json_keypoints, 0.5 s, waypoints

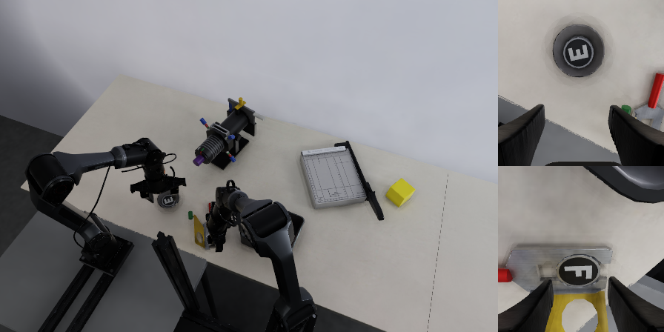R 162 16 32, -14 23 -96, -87 -49 1, 53. L 195 195 119, 0 0 -100, 49 -87 0, 62. Camera -275 -278 1154, 54 21 -82, 36 -93 0
{"right": {"points": [179.8, -11.5, 147.2, 194.1, 34.1, 31.3, 130.9, -1.5, 32.2]}, "left": {"points": [194.7, 195.3, 239.2, 215.1, 159.4, 119.3, 174.8, 230.6, 119.1]}}

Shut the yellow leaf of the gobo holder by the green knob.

{"right": {"points": [178.5, -11.1, 201.3, 193.1, 35.5, 86.0, 130.6, 0.2, 86.2]}, "left": {"points": [194.8, 195.4, 239.0, 215.3, 159.4, 119.2, 174.8, 230.8, 118.9]}}
